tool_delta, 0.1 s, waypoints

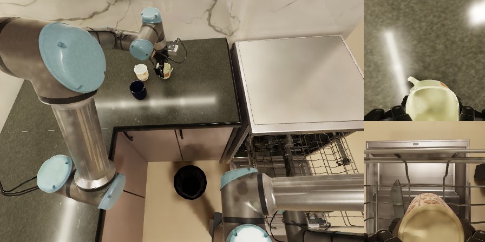R 478 1075 44, 7 100 0, -100 7 -1, 88. L -148 763 672, 0 100 0, -25 0 -97, 65. Camera 1662, -6 89 44, 100 7 0

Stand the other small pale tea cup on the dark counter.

R500499504500500500499 L500500500499501500460
